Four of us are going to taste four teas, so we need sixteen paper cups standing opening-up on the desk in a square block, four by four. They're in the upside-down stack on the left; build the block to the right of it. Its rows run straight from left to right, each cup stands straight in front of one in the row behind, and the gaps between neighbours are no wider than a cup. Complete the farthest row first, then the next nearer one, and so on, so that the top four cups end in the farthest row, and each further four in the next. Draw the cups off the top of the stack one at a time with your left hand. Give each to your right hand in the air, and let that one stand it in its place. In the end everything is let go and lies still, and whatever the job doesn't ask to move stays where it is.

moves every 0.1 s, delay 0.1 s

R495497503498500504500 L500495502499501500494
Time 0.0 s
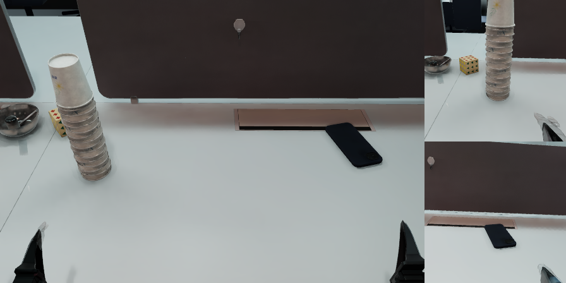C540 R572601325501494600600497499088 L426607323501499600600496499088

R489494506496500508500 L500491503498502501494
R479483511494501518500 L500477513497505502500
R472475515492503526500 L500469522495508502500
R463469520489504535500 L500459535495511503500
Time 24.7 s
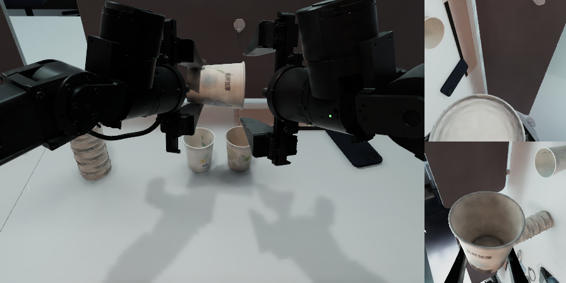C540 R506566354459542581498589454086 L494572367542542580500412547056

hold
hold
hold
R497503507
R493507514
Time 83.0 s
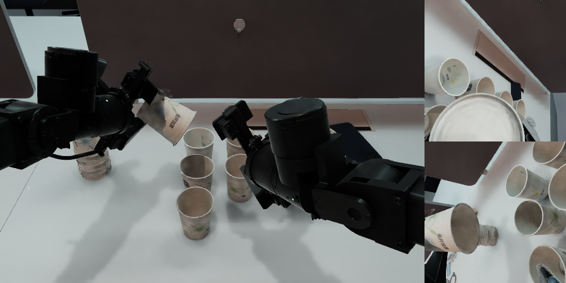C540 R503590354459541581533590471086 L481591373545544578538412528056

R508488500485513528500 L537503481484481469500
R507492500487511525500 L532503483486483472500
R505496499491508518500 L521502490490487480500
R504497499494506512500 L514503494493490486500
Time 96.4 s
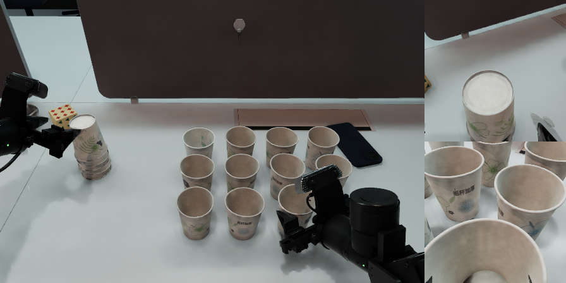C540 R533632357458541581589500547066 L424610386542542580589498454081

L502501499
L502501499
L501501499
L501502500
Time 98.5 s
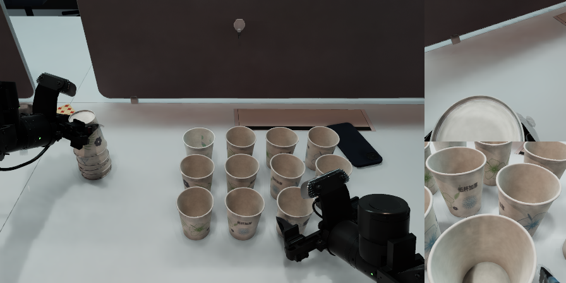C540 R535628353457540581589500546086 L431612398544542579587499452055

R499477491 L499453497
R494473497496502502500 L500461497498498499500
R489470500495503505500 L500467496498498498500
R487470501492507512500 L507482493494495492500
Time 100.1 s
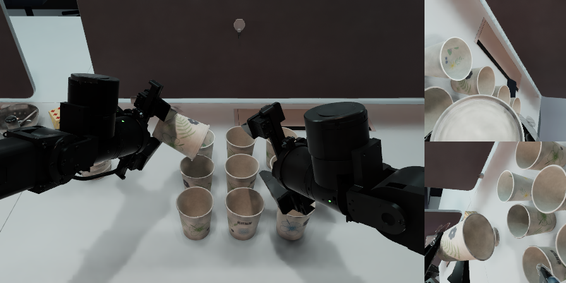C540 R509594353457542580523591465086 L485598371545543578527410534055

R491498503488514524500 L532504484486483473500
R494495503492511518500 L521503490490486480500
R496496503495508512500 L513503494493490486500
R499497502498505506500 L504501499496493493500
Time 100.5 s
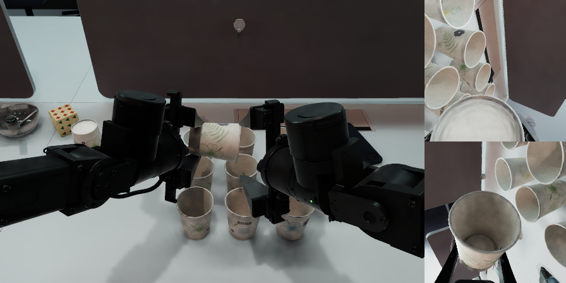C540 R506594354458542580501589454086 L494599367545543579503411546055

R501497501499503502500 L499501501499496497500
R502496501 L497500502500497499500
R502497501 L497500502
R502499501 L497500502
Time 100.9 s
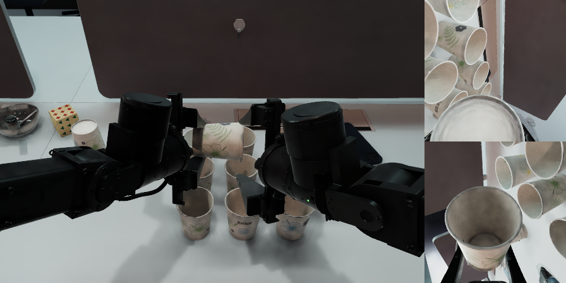C540 R506594354458542581498588453086 L494599367544543579500412547055

R502499501 L497500502
L498500501
hold
hold
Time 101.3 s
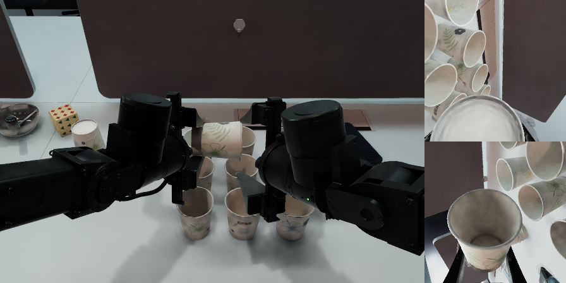C540 R506594354459542581498588453086 L494599367543542580500412547055

hold
hold
R496503507
R493507514
R489512524
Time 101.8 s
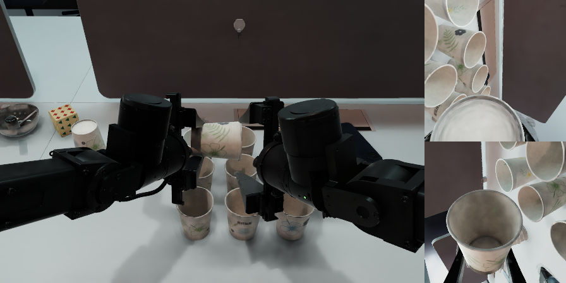C540 R504596357460543581499588452086 L493599367543542580500412547055

R485513531
R486510529
R489507523502499502500
R494500512502499502473
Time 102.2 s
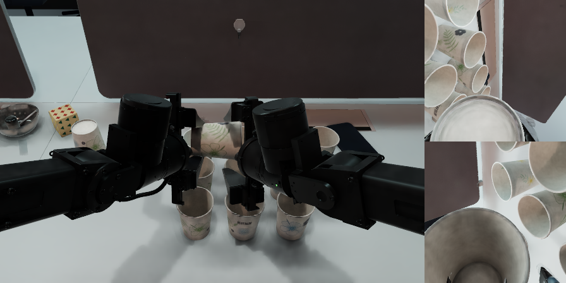C540 R500602367460543581499588452080 L493599367543542580500412547055

R497498505502499501473
R499496502502499501484
R500498501501499501493
R500498501501499501493
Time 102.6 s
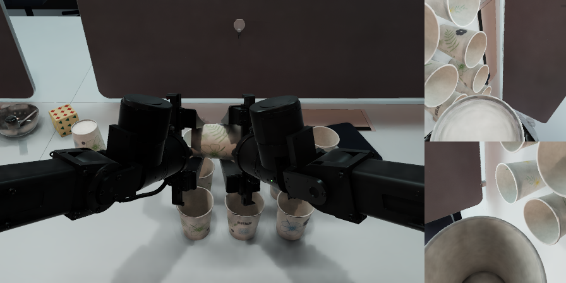C540 R500601368459542581499588453066 L494599367543542580500412547055

R500498500501499500493
R499499500 L500499500500500500527
L500499500500500500527
R502500499 L494498497500500500518
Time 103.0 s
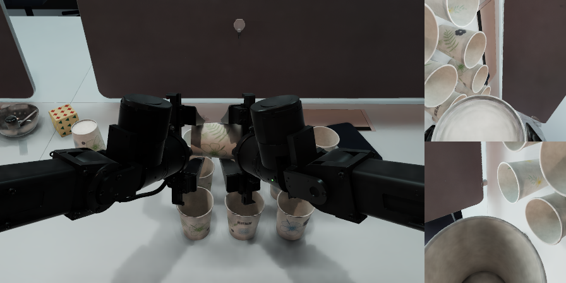C540 R499601368459541581499589454066 L493599367543542580499412547080

R504501499 L489497494
R520500495502497494490 L480497491
R536498491506495489490 L473498491499502502500
R556498488512489477490 L466499496502504507500
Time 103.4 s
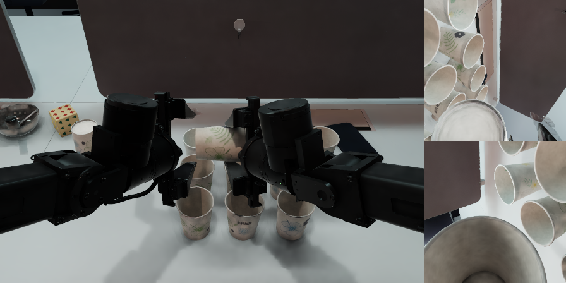C540 R509601366459542581510590458066 L485596365543541581499411546081

R565500485517483467490 L464501500506507513500
R573499483522478456490 L462507506510512521500
R573501481524474449490 L462509511513515527500
R567502481525472445490 L459512514516518532500
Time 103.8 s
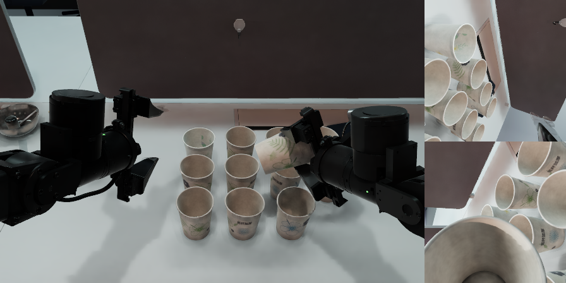C540 R539600361460540582562578492066 L469598368541541581527409533081

R562504482525471444490 L457514516518520536500
R543506486523472447490 L454516518520522539500
R528508489521473451490 L454516519522523541500
R511520493517478461490 L454514520523523541500
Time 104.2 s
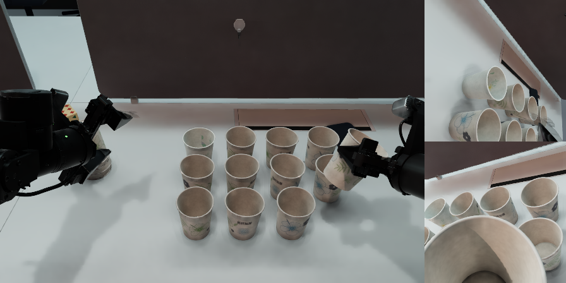C540 R555601358459541581590531530066 L451604374541543580565425507081

R503532496514483469490 L456513520524524541500
R499543499508490482490 L460513519522523539500
R499547502505495492490 L463512519521522537500
R498547502502498498490 L470510516518519532500
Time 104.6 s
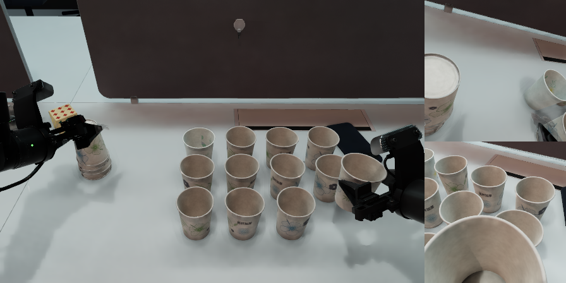C540 R557620356458543580589502545066 L432610382542543580590471469081

R498544502 L474510514516516528500
R499531502 L484507510511513520500
R498521502 L490504507508510514500
R498508502 L497502503504506507500
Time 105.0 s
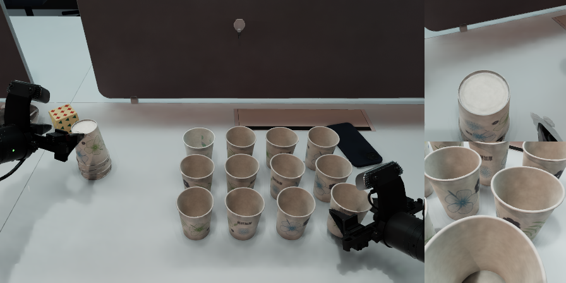C540 R557632357458543580589501546066 L424613386542542580589497455081

R498502501 L501503500501503502500
L503502499
L503502499
L503502499
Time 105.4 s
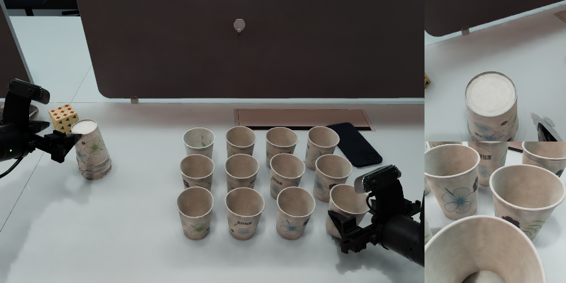C540 R557632357458542581589501546066 L424613386542542580589498454081

L503502499
L502502499
L501502499
hold
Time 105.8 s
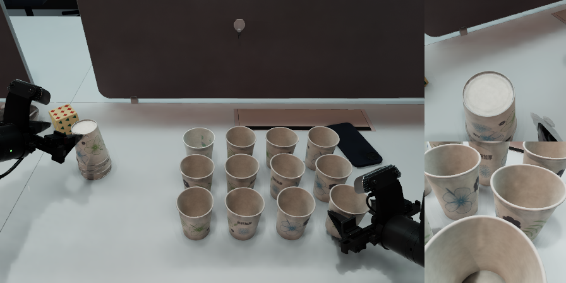C540 R557632357458542581589501546066 L424613386543542580588498453081

hold
hold
R500503500 L504505506
R500506500 L507509512
R500507500 L510514521
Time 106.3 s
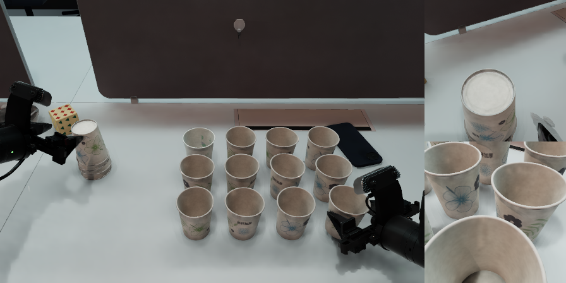C540 R556633357458542580589501546066 L425616387544543579588497453081

R500507499 L513515528
R500504499501500499521 L511513525502499500492
R500503499500500499521 L508509520502498500492
R502502498499500500514 L503502512502498500470
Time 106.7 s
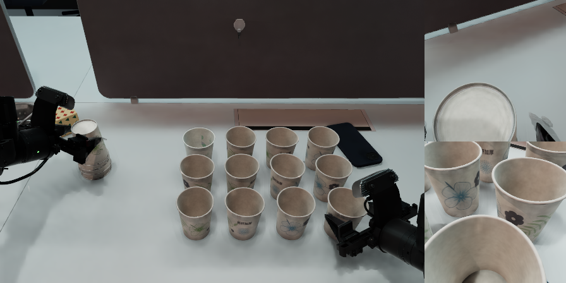C540 R556635357457542580589501547085 L431623396545543579587498451069

R503500497 L499498507501498500474
R503493492 L497492504501499500485
R506485488 L497488502501499500493
R507477486 L498476501500499500493
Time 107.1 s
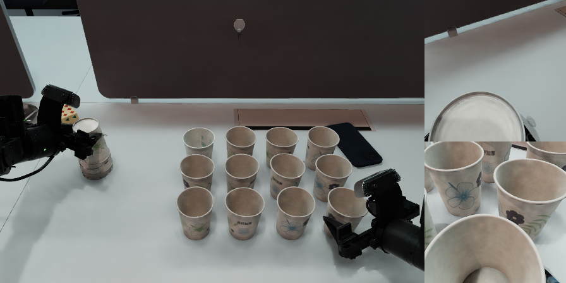C540 R557630354457541581588501547085 L431621397544543579587498452056

R507474485 L498462500500499500493
R502469487 L498450500
R498466490 L499450498
R490464495497502503500 L499459497499498499490
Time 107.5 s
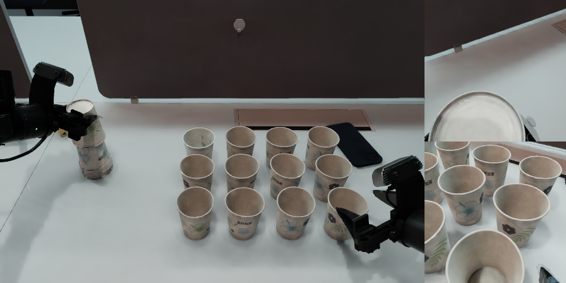C540 R558618351457540581588500547085 L431606398544542579587499452056

R484464498495504506500 L500466497498498498490
R478465500492508512500 L507480494495495492490
R475467501489511518500 L514490491492492487490
R471472502486514524500 L526496486488488480490
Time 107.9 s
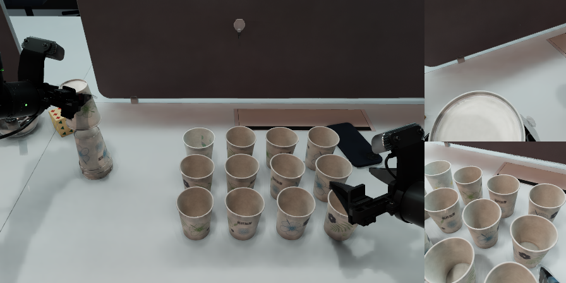C540 R549603351456540580590514542085 L433598396544542579589490456056

R469475503484516528500 L533498482486486474490
R466482504482519533500 L541496479484482468490
R466489504480521536500 L545496478482480465490
R466496505479522538500 L550498475480478462490
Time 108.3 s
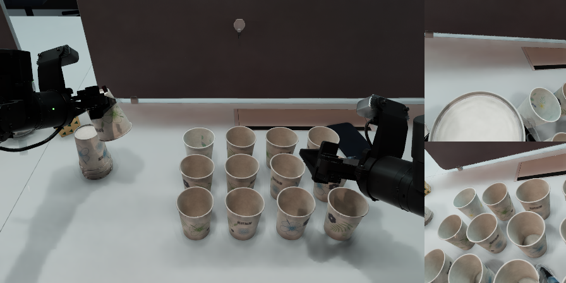C540 R532595351456541580579560513085 L454599386545543578583446482056

R466498506480522538500 L551500474479477460490
R466498506481522538500 L551500474479476460490
R467496507482522538500 L550500475479476460490
R470495507484521536500 L547500477481477462490
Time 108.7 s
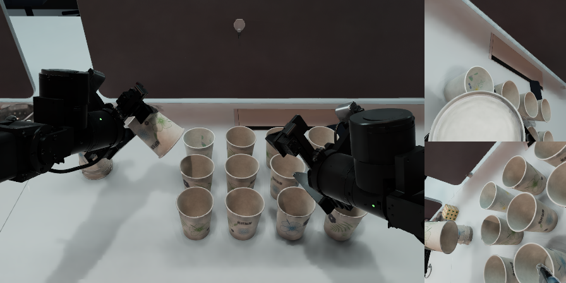C540 R519596352456543579549585481085 L474600376545544578554417515056

R473496507485520533500 L544501478482478464490
R478495506487517528500 L536500482484481469490
R481495505489515525500 L531499485486483473490
R488496504492512518500 L520499491490486480490
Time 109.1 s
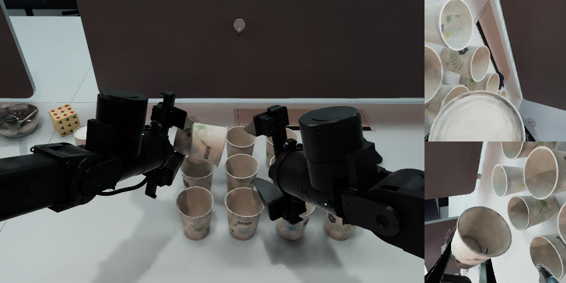C540 R507596353457543579509590457085 L492601368545543578510410543056

R493497504495509513500 L513501494493490486490
R499497504498506506500 L504499499497493492490
R501497503500504502500 L500499501499496497490
R502497502 L498498503500497499490
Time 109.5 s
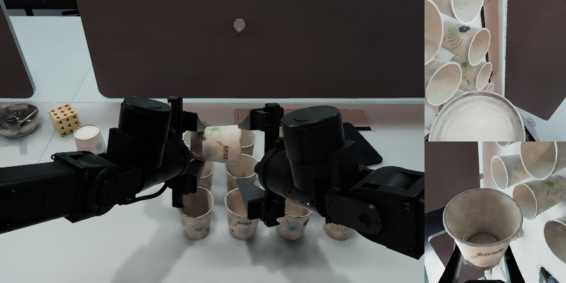C540 R506595354458542580500588453085 L494601367544543579500412548056

R503498501 L498498503
R503498502 L497498502501498500504
R503498502 L497497502501498500490
R502498501 L498497502501498499493
